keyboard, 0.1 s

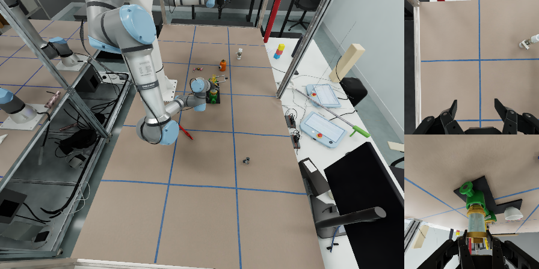R 104 875 1046, 40 58 71, -87 -2 50, 51. L 185 763 1954, 0 100 4, -7 4 -100, 87. Camera 1009, 1 83 56, 100 -1 0

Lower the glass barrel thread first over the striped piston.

R> f1 x41 L> x1
